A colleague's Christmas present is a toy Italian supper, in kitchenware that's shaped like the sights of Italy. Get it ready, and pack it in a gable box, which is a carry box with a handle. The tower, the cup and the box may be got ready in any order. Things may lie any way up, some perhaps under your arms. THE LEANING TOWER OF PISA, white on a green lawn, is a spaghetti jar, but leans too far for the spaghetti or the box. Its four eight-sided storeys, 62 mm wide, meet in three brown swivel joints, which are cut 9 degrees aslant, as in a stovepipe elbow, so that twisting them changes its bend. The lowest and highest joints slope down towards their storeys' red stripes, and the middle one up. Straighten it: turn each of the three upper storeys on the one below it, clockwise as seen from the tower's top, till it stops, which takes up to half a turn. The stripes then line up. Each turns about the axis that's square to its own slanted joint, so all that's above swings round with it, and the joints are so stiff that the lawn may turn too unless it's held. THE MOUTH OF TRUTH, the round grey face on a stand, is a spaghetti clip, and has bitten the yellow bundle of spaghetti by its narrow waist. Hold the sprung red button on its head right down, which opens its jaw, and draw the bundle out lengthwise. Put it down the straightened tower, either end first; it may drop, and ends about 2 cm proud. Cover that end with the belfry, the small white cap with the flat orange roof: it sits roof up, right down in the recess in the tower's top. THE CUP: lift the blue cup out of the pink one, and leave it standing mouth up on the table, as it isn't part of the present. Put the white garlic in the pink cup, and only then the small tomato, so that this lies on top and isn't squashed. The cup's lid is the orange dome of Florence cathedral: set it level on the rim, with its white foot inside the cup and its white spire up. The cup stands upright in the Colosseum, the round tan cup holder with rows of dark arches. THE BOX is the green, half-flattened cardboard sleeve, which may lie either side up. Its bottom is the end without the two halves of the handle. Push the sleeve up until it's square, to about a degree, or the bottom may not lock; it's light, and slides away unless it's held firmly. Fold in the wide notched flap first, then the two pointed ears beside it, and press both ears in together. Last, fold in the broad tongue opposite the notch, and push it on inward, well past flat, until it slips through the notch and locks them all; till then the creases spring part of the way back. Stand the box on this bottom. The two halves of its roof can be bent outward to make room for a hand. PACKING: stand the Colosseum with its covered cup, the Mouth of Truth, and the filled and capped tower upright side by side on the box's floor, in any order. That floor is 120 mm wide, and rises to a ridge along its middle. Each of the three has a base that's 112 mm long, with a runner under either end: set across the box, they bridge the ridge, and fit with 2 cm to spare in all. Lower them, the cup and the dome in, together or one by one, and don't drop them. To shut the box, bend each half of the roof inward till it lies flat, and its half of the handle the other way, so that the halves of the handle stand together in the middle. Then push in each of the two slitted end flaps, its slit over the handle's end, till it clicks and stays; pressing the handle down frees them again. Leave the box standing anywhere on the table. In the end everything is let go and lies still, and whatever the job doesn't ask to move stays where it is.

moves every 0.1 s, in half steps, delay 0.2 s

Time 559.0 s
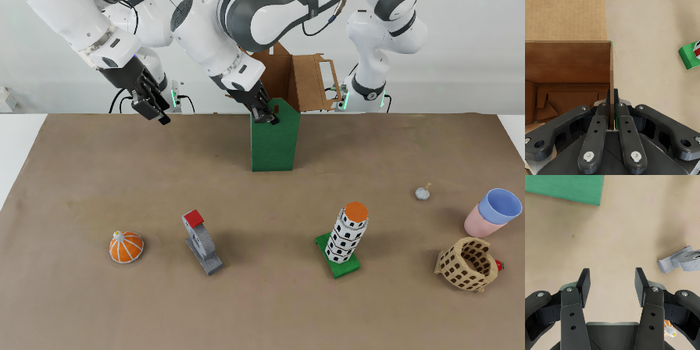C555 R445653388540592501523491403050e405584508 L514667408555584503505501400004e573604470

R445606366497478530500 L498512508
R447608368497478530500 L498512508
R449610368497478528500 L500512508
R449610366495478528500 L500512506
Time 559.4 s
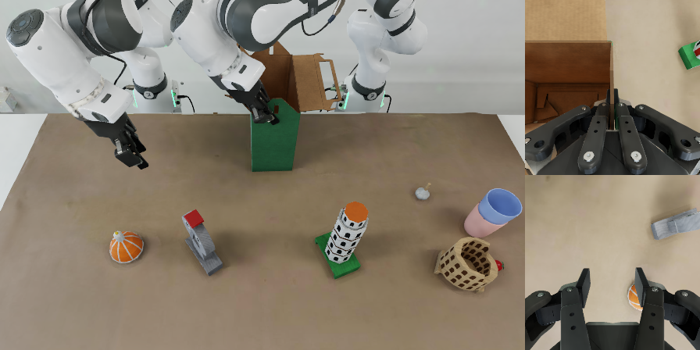C555 R432670369523597503533495406050e403586486 L514667408555583503505500400004e572604471

R451606368495478526500 L500512506
R453604370495480526500 L500512506
R468580393495484520500 L500512508
R481558413495486516500 L500512508
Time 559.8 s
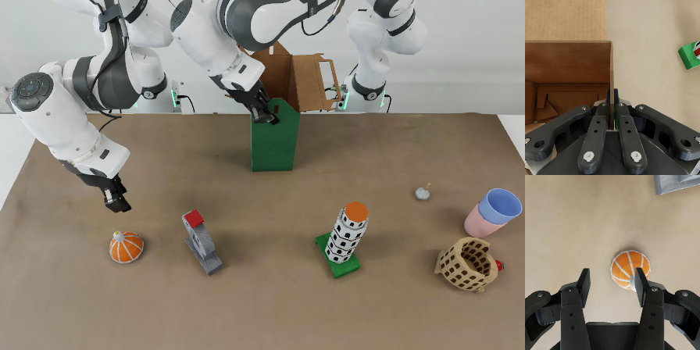C555 R421688351508600504543500410050e401594467 L514667408555583503505500400004e572604471

R502528444496490510500 L500506506
R515504469496492506500 L502500506e497488520
R525490483496494504500 L502500506502502504526e497488520
R524484493496494502500 L500500506502502502526
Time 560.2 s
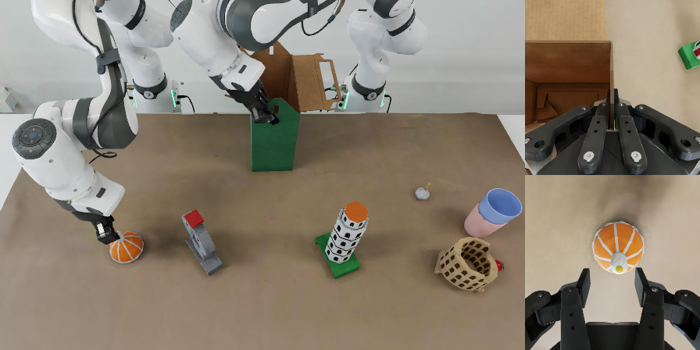C555 R415697341502600504546502411050e400600456 L514667408555583504505501400004e572604472

R524486497496494502500 L500500508502502502526
R522490499 L502498508502502502515
R520492501 L502498506
R512494500 L504498506
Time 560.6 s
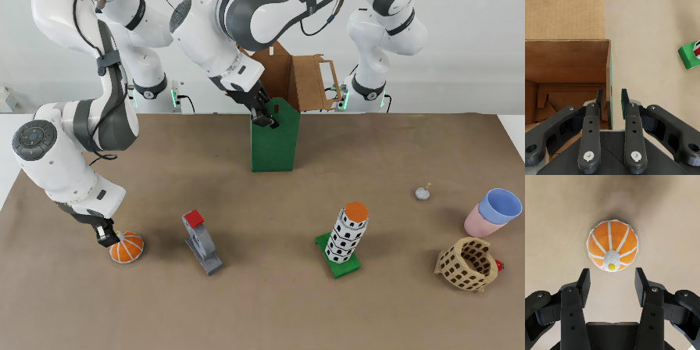C555 R417696340502600503547501412050e401601455 L513667408555583503505500400030e571604473

R504496502 L504496506
R498496502 L506494506
R494496502 L506492506
R496498502 L504492504
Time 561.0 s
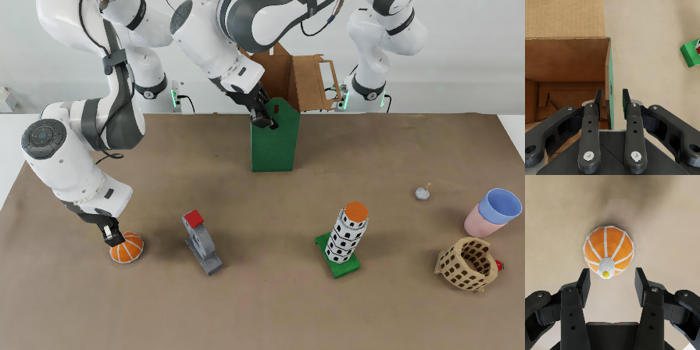C555 R419695340501600502549501413050e402601455 L513668408554584504505502400030e571603473

L502496502
R500502504
R500502504 L500496500500500506500
R500502504 L498488498500500510500
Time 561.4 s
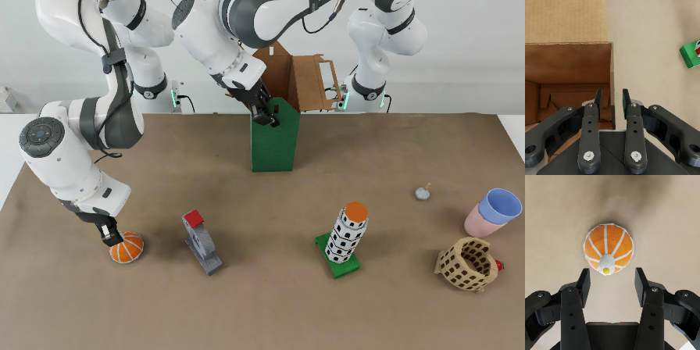C555 R418695340501600502548501412050e402601455 L514667409554584503504501400030e572602474

R500504504 L500486498500500510500
R500502504 L504488498500498506500
R500502504 L506494498
L504500498
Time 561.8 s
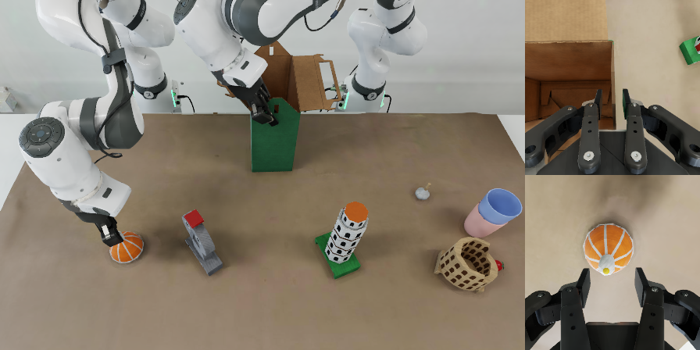C555 R418695340501600502548501412050e402601455 L513665409551586503504501400030e573601475

L502504498
L502504498
hold
hold
